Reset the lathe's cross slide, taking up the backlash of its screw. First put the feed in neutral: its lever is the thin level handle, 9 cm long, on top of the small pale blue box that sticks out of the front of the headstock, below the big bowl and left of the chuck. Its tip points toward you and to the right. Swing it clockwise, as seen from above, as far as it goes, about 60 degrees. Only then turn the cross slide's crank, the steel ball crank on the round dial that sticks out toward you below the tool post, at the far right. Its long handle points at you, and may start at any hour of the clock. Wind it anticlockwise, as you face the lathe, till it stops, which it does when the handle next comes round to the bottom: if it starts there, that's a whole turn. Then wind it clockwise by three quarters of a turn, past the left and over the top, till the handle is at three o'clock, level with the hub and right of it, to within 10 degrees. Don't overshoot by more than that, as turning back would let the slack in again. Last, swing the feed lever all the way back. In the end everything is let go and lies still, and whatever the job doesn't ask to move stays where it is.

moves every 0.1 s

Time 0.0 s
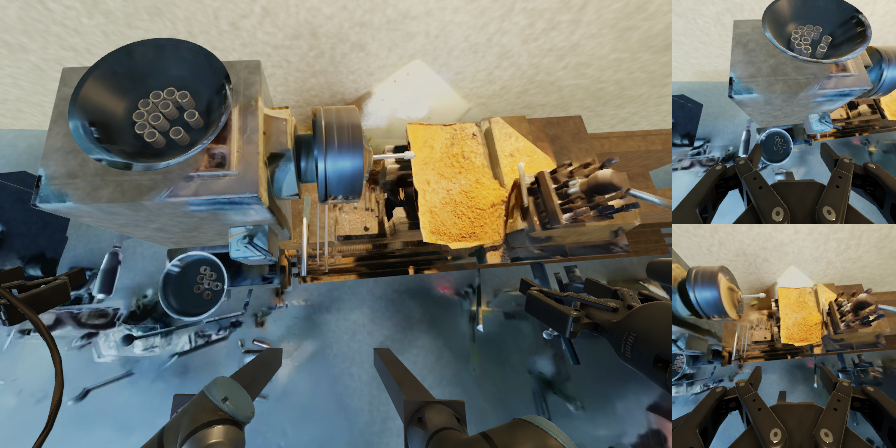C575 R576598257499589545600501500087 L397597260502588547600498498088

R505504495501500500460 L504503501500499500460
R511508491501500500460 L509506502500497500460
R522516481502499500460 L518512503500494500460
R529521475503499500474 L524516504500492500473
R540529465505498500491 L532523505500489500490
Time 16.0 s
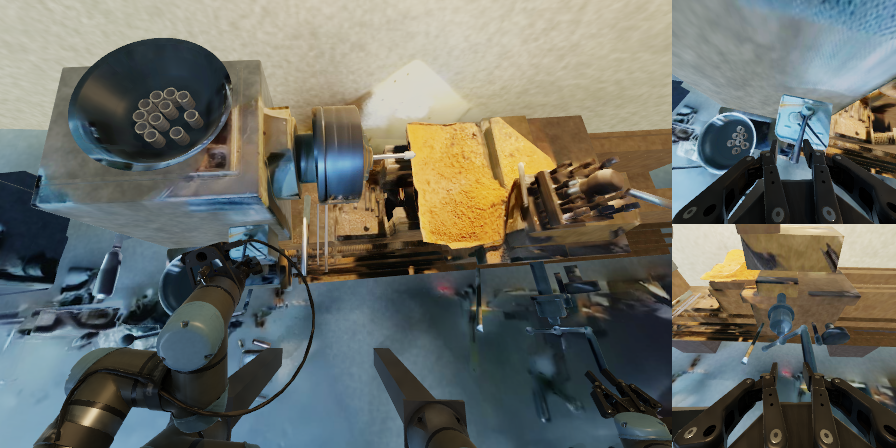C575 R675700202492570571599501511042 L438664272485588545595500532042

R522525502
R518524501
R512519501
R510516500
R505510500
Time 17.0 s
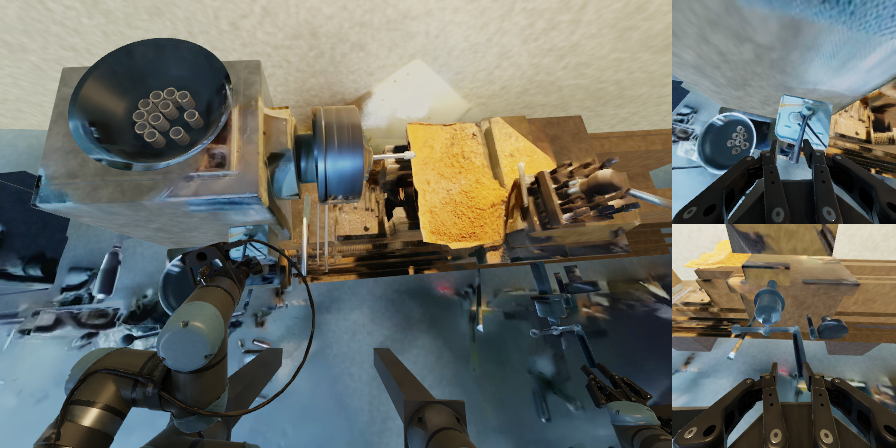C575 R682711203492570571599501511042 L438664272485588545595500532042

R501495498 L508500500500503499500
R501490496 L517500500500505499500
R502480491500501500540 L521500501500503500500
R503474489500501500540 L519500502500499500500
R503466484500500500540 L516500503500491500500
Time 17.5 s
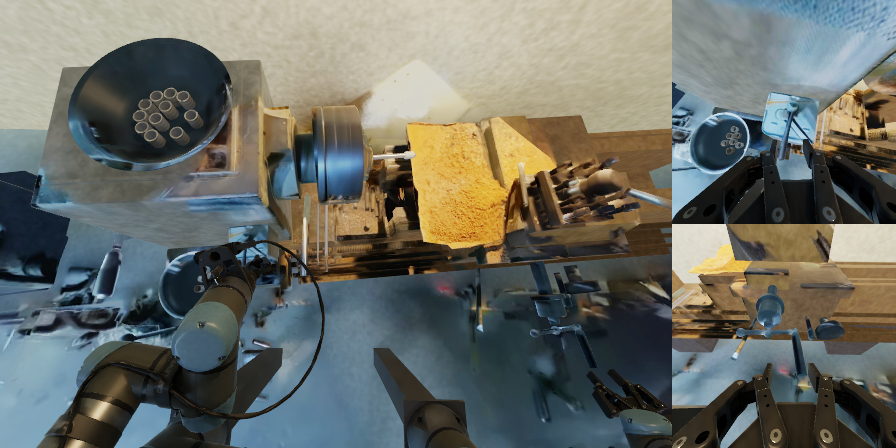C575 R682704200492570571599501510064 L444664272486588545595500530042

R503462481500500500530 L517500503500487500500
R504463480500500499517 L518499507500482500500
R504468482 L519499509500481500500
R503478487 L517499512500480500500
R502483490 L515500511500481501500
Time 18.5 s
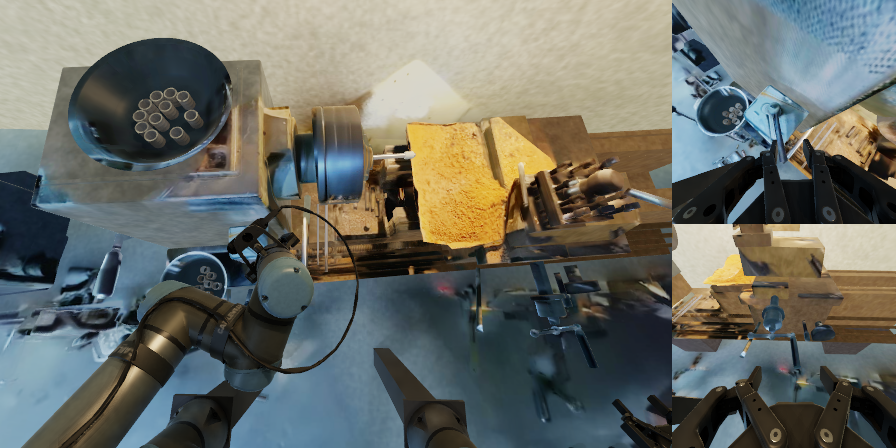C575 R683690192492570571599501510087 L456664279467588534571500570042

L501499502
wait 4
L500500501
L500500502
hold
hold
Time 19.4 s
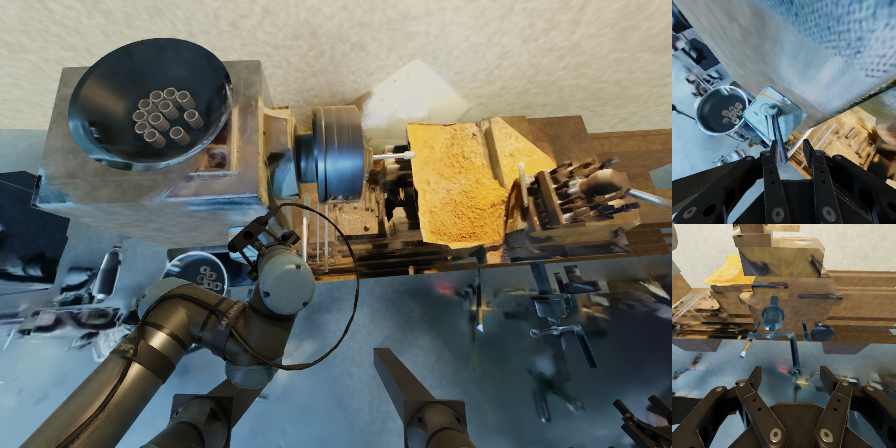C575 R684689192492570571599501510087 L456663280467588533571500571042

L500501501
L501501502
L501500502
L500500500
hold
L500500499
hold
L498499495
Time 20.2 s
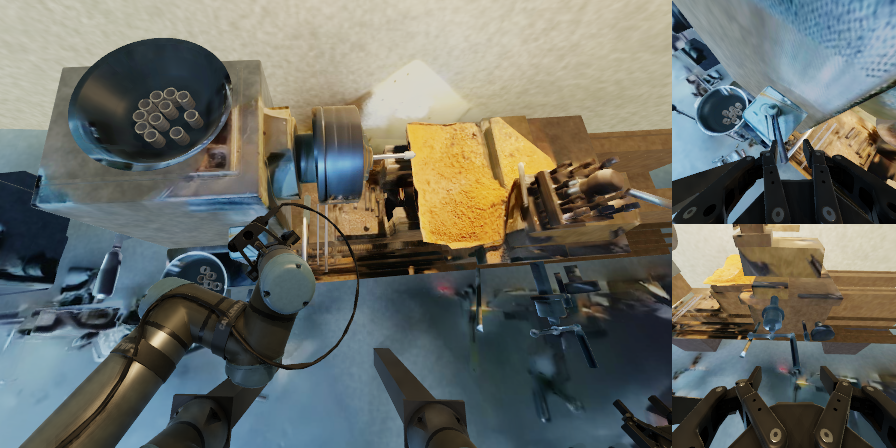C575 R684689192492570571599501510087 L456664280467588533571500571042

L497498492
L502483485500500500540
L510468482499500500540
L516457481500500500540
L516459484500500500530
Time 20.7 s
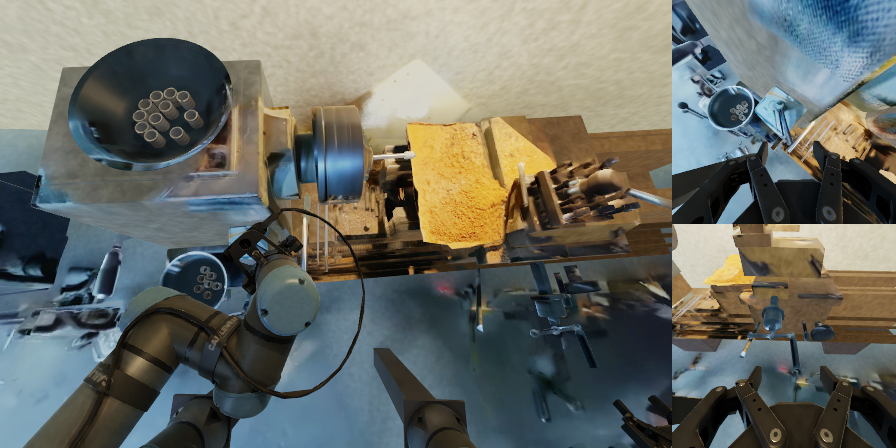C575 R684689192492570571599501510087 L459653273467588533571500571077

L510475490501500500517
L504489496
hold
hold
hold
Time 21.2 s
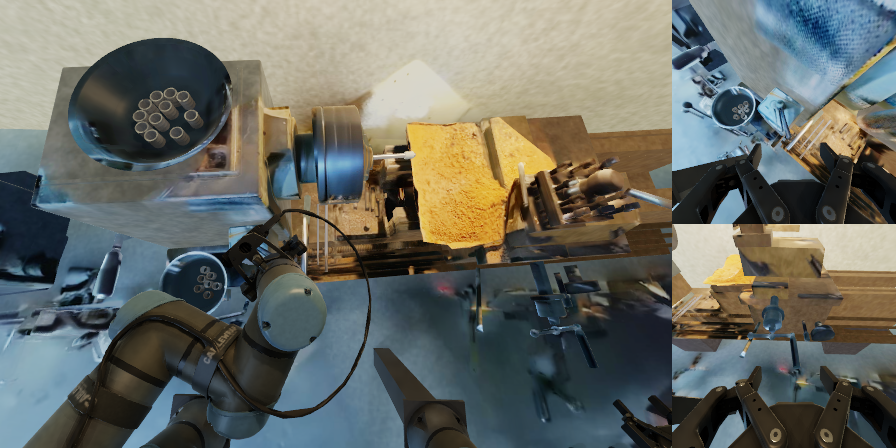C575 R684689192492570571599501510087 L461648272467588534571500571087

hold
hold
hold
hold
hold
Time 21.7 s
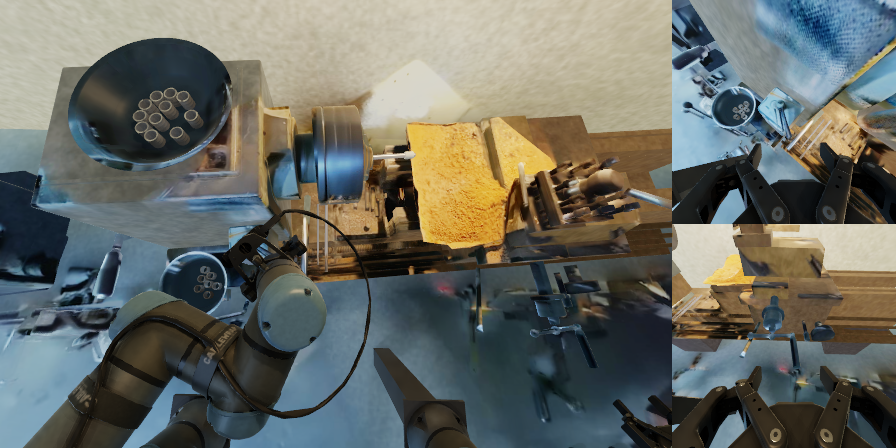C575 R684689192492570571599501510087 L461648272467588533571500571087

hold
hold
hold
hold
hold
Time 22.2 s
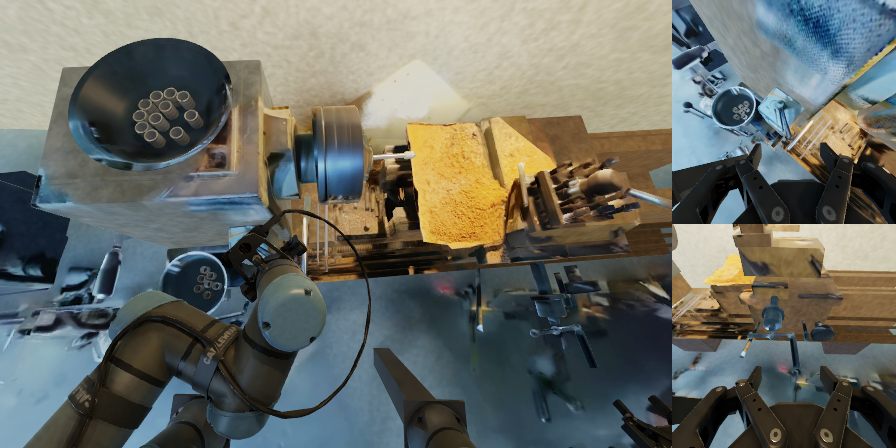C575 R684689192492570571599501510087 L461648272467588533571500571087

done
